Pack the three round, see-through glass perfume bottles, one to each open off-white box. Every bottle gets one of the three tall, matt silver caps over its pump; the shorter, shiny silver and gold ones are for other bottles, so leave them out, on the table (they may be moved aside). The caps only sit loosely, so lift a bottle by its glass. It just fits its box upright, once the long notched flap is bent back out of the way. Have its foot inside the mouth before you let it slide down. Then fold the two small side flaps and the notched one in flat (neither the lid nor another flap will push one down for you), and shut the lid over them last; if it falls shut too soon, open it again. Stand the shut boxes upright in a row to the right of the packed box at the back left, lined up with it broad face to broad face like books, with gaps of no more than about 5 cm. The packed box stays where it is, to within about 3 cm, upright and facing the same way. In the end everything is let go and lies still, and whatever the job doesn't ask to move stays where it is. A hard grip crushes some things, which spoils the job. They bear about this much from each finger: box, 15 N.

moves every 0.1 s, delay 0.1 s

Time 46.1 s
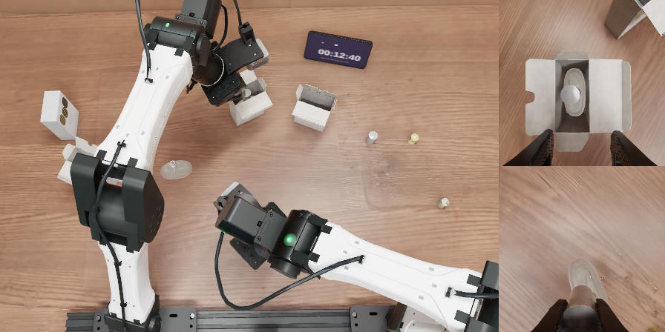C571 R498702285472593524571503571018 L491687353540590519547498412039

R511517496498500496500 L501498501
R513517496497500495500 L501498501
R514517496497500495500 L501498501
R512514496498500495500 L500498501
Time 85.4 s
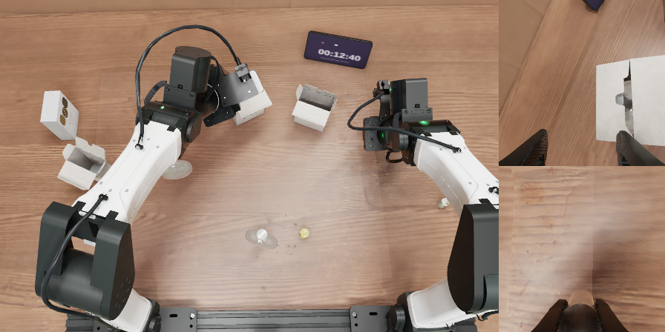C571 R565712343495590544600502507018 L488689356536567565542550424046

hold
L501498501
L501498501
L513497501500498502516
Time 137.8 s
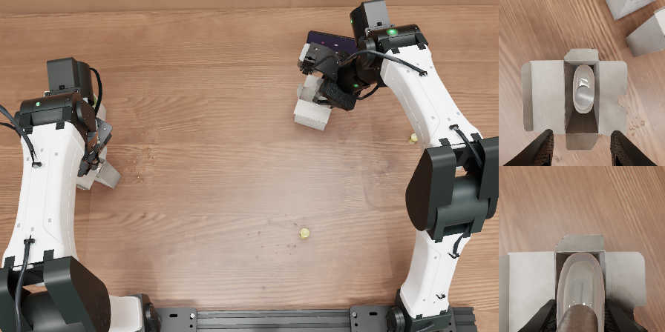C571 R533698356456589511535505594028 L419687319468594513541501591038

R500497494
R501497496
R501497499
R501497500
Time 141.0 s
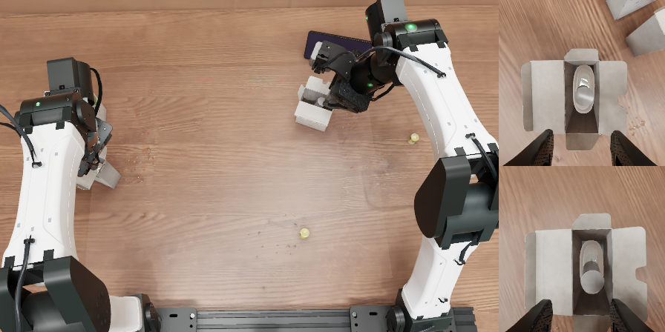C571 R538691351457590509536508593037 L419688319468594513541501591038

R504486505505498500500
R503487505505499500500
R503487505505499500500
R504487505505499500500
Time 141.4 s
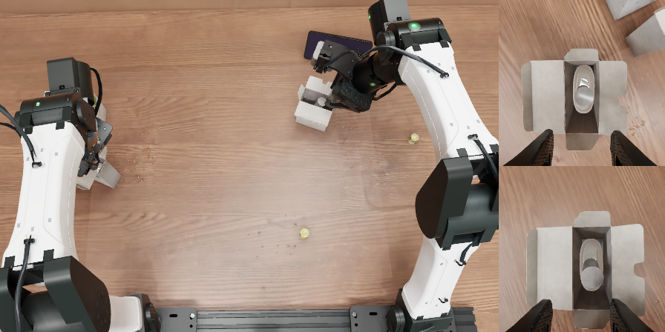C571 R538690351457590509536508593037 L419688319468594513541501591038

R503488504504499500500
R502493503
R501498501
hold
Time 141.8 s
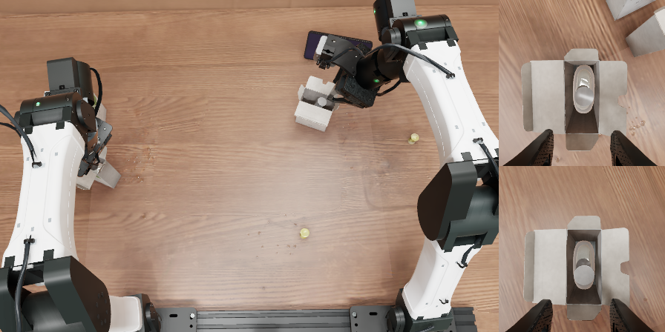C571 R539687352457589512535504594037 L419688319468594513541501591038

hold
hold
R498509501497501495495
R495517502495501490495
R494521504494501486493
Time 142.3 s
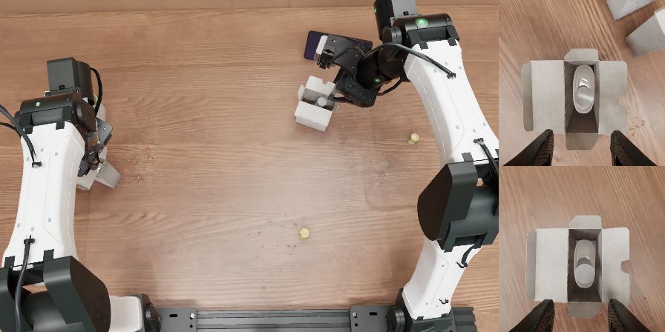C571 R539686352458590513535503594034 L419688319468594513541501591038

R491530504492501485493
R492535503491501484493
R494534504491502484493
R496533503492502487493
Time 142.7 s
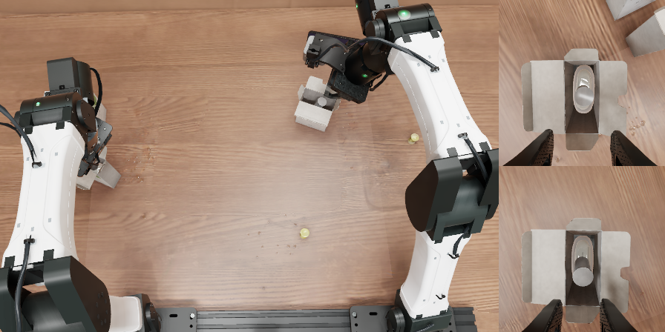C571 R537687353468594509534503594024 L419688319468594513541501591038

R497533502494502490493
R499533500493502493493
R499532499493501494493
R498531498493501495494
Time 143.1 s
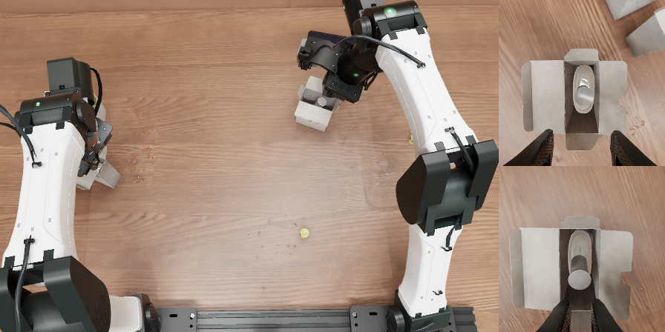C571 R537691354475597507535502594013 L419688319468594513541501591038

R497529498495501496495
R497527498497501496495
R497530497497501496495
R497529494496501496500
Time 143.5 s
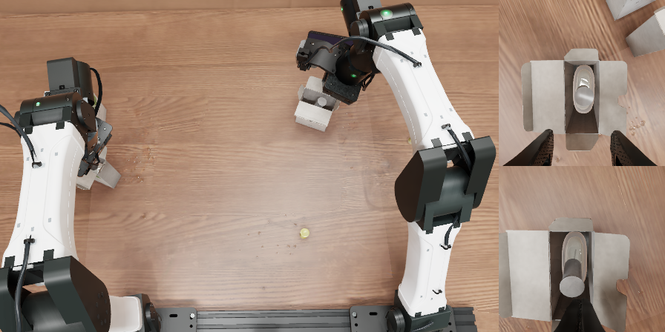C571 R537694356475597508535502594001 L419688319468594513541501591038

R497523494496501497500
R497518493496501497500
R497516494496500497500
R497516494496500497506
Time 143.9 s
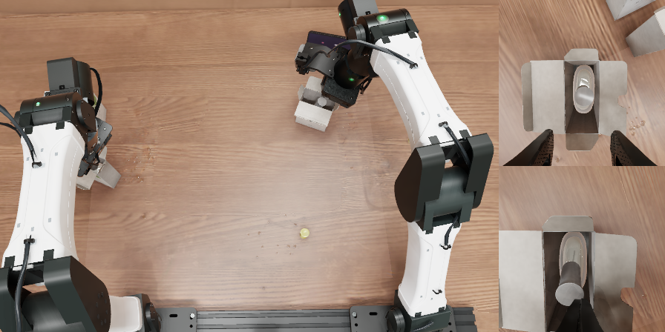C571 R537697356476597507535502594000 L419688319468594513541501591038

R497515494496500497500
R497515494496501497500
R497515494497501497500
R498512496497501498500
R500508498
R501505500
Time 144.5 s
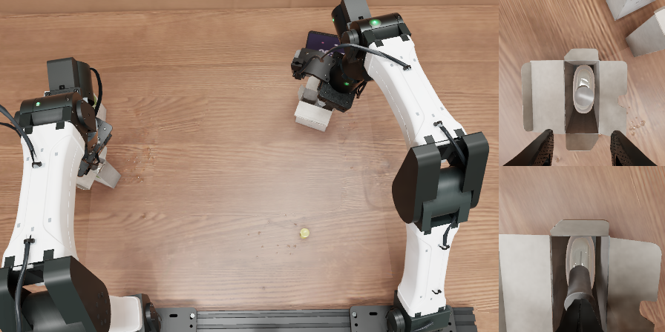C571 R536699354478597505535503594000 L419688319468594513541501591038

R501505500
R501505500
R500504500
R500504500
R500503500
R500503500
R500503500
R500503501
R500503500
R500503500
R500503500
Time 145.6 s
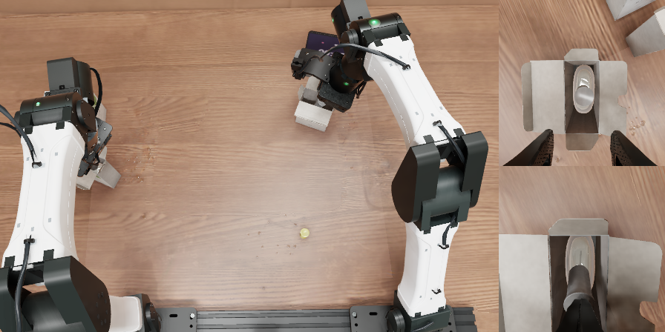C571 R536700354478598505536503593000 L419688319468594513541501591038

R501503500
R500502500
R500503500
R498505501
R495508503
R493508503
R491508503
R489509501
R488510500
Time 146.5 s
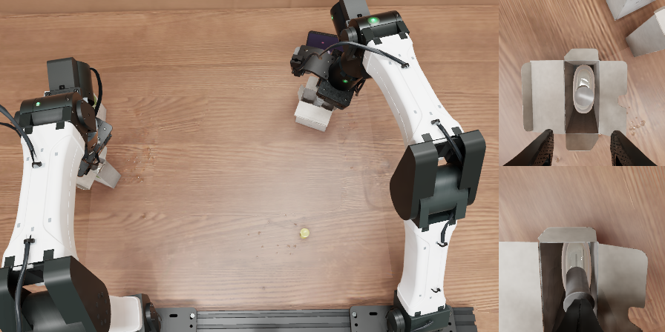C571 R535699356478597506536502593000 L419688319468594513541501591038

R490510498497499499500
R491510497497499499500
R492508496
R493506495499498500500
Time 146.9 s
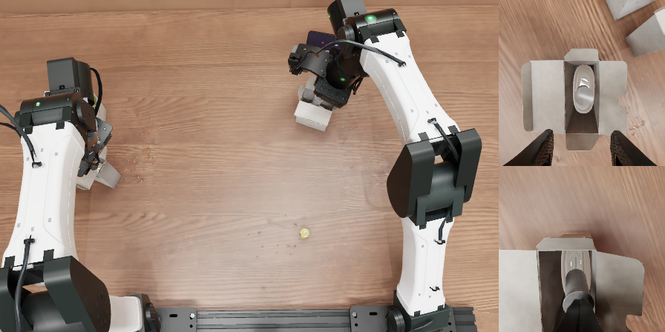C571 R534699356478597506537503593000 L419688319468594513541501591038

R493506495
R493506495
R497496496
R501486497
R502475496501498504514
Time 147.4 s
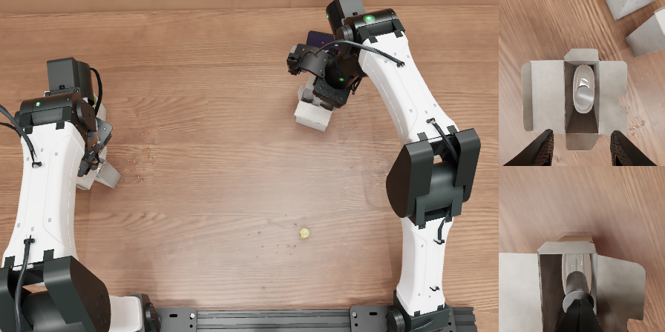C571 R534700356479598504537504593000 L419688319468594513541501591038

R503463498506498509509
R506458497509498514517
R512454495511498518512
R514451495514499519522
